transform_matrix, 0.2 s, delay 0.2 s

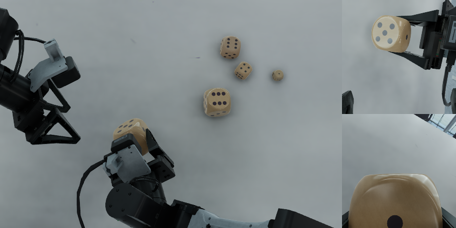R 266 -6 81, 89 19 -41, 35 -86 37, 60. L 285 112 167, -26 -71 -65, -76 -27 60, 93. Camera 48 7 972, 29 -9 -95, -2 -100 9
right matrix: 0.284 0.354 0.891 0.266 0.478 -0.858 0.188 -0.006 0.831 0.372 -0.413 0.081; gripper: 0.060
left matrix: 0.601 -0.757 -0.257 0.285 -0.645 -0.269 -0.715 0.112 0.472 0.595 -0.650 0.167; gripper: 0.093

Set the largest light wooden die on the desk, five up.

right matrix: 0.132 0.387 0.913 0.254 0.426 -0.854 0.300 0.015 0.895 0.349 -0.277 0.122; gripper: 0.019
left matrix: 0.550 -0.751 -0.365 0.281 -0.656 -0.118 -0.746 0.087 0.517 0.650 -0.557 0.167
